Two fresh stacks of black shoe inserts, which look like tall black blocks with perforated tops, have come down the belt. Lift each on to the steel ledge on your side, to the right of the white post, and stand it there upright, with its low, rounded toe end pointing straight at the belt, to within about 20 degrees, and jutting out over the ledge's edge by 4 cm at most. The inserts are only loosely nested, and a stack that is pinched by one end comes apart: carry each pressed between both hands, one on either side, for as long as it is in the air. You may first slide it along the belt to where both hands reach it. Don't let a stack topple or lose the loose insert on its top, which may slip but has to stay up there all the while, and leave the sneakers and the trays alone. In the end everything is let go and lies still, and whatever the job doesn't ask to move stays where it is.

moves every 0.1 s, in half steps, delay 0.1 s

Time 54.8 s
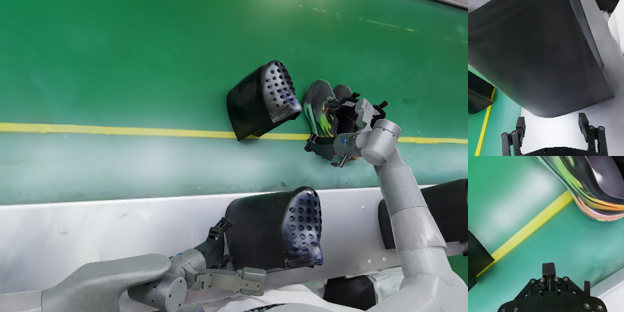C556 R676723360503595531590511457000e675639262 L615714289578546543519547414071e489699241

R489544563521488489500e479496536
R489532563524482487500e479492536
R491520564524476485500e479488534
R491508562524472485500e478486534
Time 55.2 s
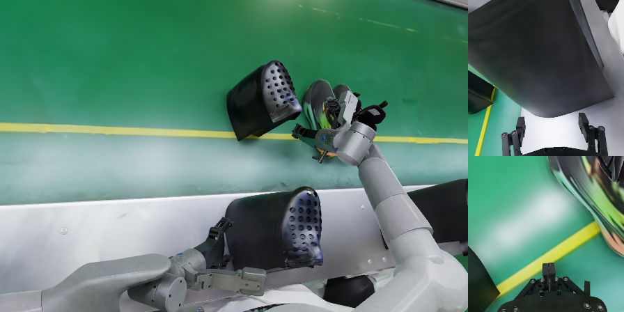C556 R674731372506589546594510468000e671638269 L615714289578546543519547414071e489699241

R488498557522468485500e478484532
R488492551521466482500e479482528
R483486543518464484500e479482526
R484484533516464485500e483482521
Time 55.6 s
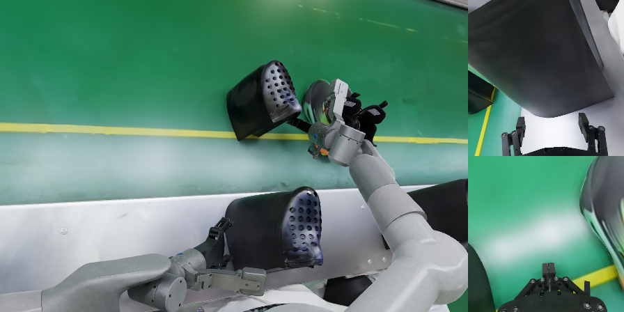C556 R671731383502580561600503492000e667635275 L615714289578546543519547414071e489699241

R488482526512468486500e486482517
R490484516509474488500e488484514
R491486512506480491500e491488510
R492492506503488495500e494492507
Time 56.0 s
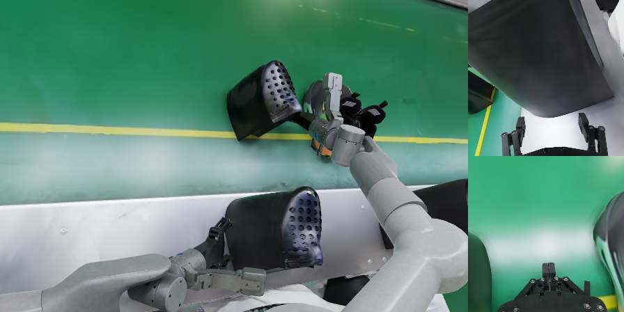C556 R668729388495575566599494513000e664632278 L615714289578546543519547414071e489699241

R497496505e497496503
R498498501
hold
hold
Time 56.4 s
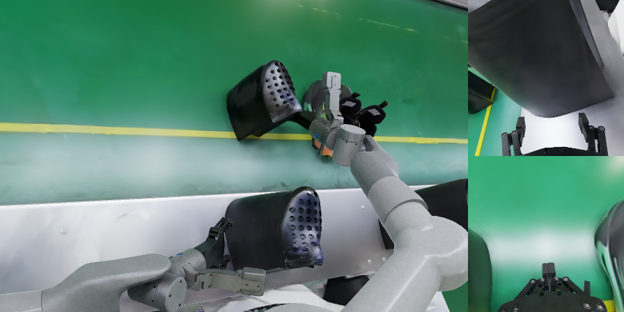C556 R668728388494574567598493517000e663632280 L615714289578546543519547414071e489699241

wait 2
R494508507498498501540 L500500502500498500500
R489518512495496503540 L498500501
R492518508496498501540
R493520504496498501540e498526501 L495500505
R488520505495498503530e498532501 L492500508498498501500
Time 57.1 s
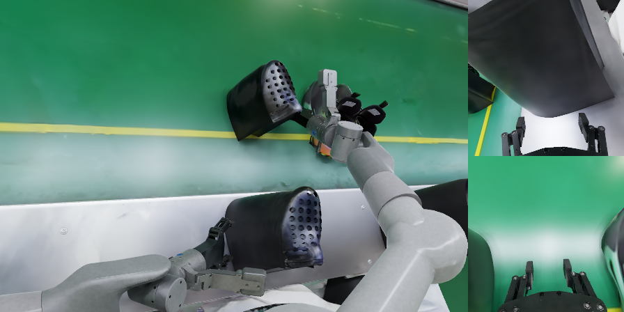C556 R666730390492575565598494519047e661634282 L615714289578546543520547414071e489699240

R488522505495498505517 L487502511498496501500
R487520503493498502505 L487500511
R485514501494498501500 L482502514498494500500
R485512501493496502500 L480502516496494499500
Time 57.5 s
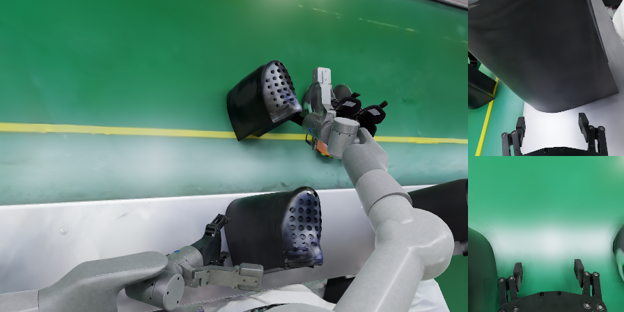C556 R663734391489578562598496521070e659638283 L613715292577547544521546414071e488699240

R488508499493496502500e496516501 L477504517496494499500
R488506497493498502500e500514498 L475504519496494501500
R492502498 L483504512
R492502498 L487502509
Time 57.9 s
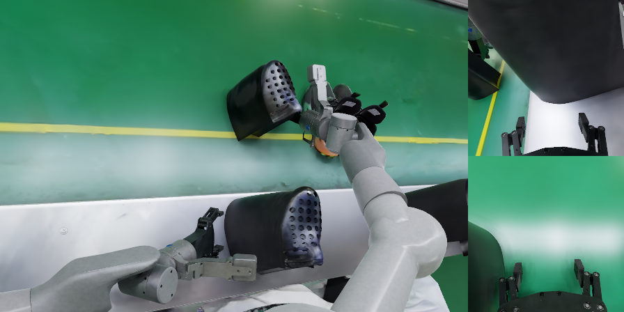C556 R661735391486580558597499524070e658640284 L609715295575548546525544414071e486699239

R486502497500498500500 L488502507498496500500
R478502497498496500500 L485502511
R478498499500496500500 L483502510498496500500
R470500497498494500500 L481504512498496501500
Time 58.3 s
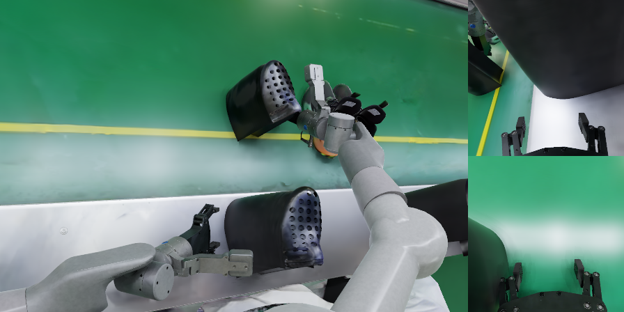C556 R658735390486580558597499525070e658640284 L606715297574548547526544414071e485699239

R468500494498494500500 L481504512496494501500
R478500497 L485502511
R475500494500496502500 L485502511
R475500494498494501500 L483504512498496500500
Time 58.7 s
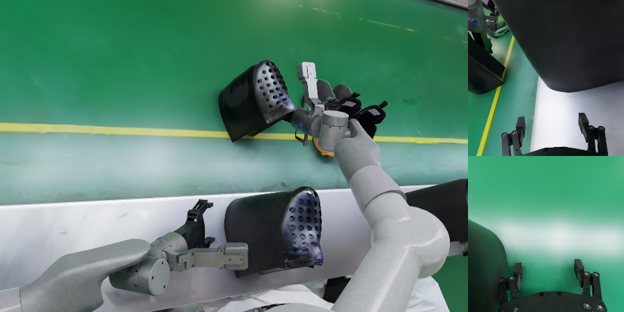C556 R652735389484581557596499528070e658638284 L603716299573549548529542414071e483698238

R470500495498494500500 L480504516498494500500
R474500496 L485502511
R472502495498496500500 L484504508498496500500
R473500493498494501500 L481504510496494499500
